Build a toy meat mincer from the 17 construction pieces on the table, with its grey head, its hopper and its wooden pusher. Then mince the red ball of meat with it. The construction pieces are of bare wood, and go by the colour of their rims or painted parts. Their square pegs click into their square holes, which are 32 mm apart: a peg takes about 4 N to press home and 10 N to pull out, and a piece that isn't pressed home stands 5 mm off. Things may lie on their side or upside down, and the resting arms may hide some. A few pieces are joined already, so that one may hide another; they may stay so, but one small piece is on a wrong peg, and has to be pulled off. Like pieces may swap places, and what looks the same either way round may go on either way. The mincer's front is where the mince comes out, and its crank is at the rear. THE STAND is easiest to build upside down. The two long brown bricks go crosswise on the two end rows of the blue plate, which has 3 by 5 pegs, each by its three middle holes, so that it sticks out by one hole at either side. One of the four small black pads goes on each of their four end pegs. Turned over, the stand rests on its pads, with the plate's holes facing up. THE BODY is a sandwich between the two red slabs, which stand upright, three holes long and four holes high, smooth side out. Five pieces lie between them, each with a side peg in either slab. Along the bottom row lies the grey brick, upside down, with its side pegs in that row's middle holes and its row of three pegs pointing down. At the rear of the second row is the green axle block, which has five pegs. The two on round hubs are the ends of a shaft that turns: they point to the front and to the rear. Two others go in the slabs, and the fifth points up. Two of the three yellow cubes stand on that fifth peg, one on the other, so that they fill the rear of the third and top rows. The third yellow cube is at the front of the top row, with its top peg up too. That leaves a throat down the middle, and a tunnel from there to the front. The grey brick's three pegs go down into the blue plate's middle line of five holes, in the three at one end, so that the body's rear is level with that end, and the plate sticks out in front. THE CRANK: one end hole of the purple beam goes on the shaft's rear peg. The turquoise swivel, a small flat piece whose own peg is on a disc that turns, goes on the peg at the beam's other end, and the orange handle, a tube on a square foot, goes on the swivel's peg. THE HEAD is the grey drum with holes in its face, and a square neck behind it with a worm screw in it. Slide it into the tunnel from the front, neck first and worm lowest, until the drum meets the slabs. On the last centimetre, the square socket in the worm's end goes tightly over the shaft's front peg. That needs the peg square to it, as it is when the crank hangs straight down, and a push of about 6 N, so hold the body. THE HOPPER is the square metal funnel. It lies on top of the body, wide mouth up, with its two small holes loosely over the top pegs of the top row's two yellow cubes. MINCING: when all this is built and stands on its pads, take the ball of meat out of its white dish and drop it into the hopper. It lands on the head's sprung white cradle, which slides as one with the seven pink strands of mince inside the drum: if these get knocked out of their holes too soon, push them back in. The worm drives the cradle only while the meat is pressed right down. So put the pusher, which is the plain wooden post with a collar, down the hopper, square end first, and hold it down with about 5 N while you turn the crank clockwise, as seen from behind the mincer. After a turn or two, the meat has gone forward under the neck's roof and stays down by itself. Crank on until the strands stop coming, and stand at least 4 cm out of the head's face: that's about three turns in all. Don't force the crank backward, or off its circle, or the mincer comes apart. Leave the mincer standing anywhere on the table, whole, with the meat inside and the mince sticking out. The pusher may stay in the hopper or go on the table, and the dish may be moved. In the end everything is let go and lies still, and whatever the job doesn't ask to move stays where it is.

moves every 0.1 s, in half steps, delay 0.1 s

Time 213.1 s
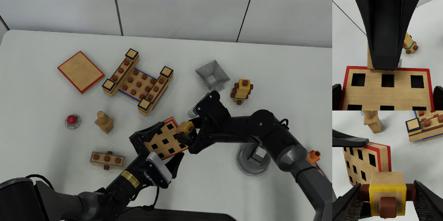C566 R512694323432569524557530576053 L506698319563520575550564442095

R479506470492488503490 L506504503
R479506470492488503490 L506504503
R479506470492488503490 L506504503
R479506470492488503490 L500502496
R479506470492488503490 L493502489
R481508470492488503490 L489500485
R484508473492488501490 L490498483496504498490
R488508477494492501490 L495496484496506496490
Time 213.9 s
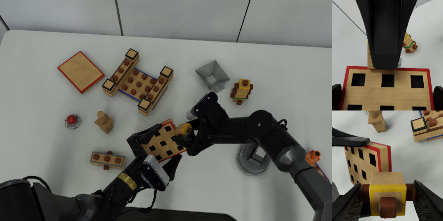C566 R510694321431569521555532577053 L504698316563520575550564441095

R490508483494494501490 L495494484497506492490
R493506487496494500490 L497492484499508492490
R495504490 L497488486501508490490
R495504494 L497484492503506492490
R498504498 L500482496503504494490
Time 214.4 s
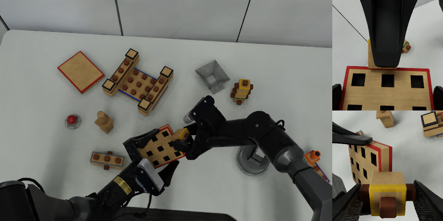C566 R509695318430569516552535578053 L503698314566521572549561437095

L500482500505502493490
L502482502505500493490
L502482502505500493490
L502482502506500495490
L502482502506500495490
L502482502506500495490
L502482502506500495490
